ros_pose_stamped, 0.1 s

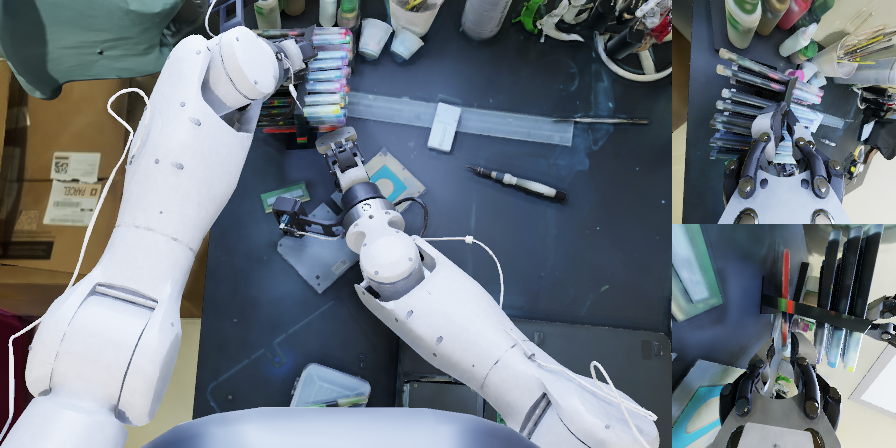R 600 12 43, 87 34 -35, 28 24 93, 21. L 683 59 138, 55 -30 -78, 21 -85 48, 0. Camera 185 -5 1017, 28 1 -96, 4 -100 0
right_pose: {position: {x: 0.5996, y: 0.0118, z: 0.0431}, orientation: {x: 0.421, y: 0.705, z: 0.452, w: 0.349}}
right_gripper: {position: 0.0213}
left_pose: {position: {x: 0.6830, y: 0.0594, z: 0.1376}, orientation: {x: 0.927, y: 0.174, z: 0.260, w: 0.209}}
left_gripper: {position: 0.0000}

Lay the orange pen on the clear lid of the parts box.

right_pose: {position: {x: 0.6068, y: 0.0119, z: 0.0410}, orientation: {x: 0.424, y: 0.702, z: 0.453, w: 0.349}}
right_gripper: {position: 0.0220}
